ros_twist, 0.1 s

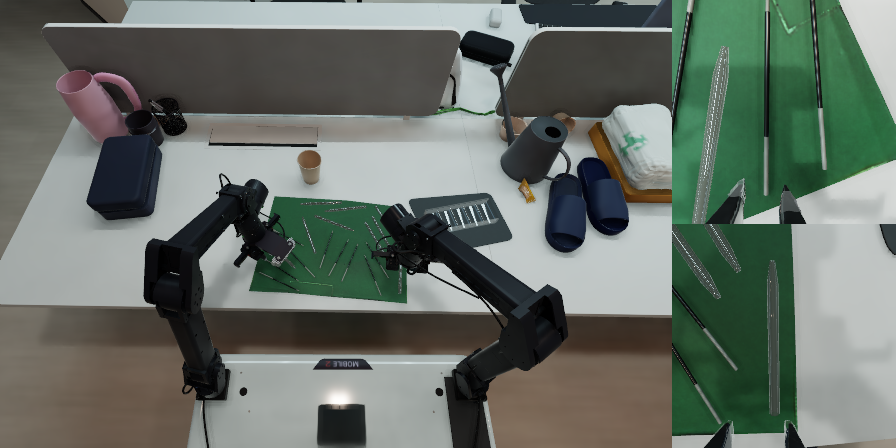R 266 -159 96, 15 -3 -99, -11 -99 1, 28. L 316 201 54, -13 -16 -98, -84 55 2, 20. Camera -102 11 958, 49 0 -87, 0 -100 0

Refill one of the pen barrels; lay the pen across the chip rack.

right_twist: {linear: {x: 0.082, y: -0.017, z: -0.073}, angular: {x: 0.00, y: 0.00, z: 0.00}}
right_gripper: {position: 0.027}
left_twist: {linear: {x: -0.023, y: -0.034, z: -0.025}, angular: {x: 0.00, y: 0.00, z: 0.00}}
left_gripper: {position: 0.019}
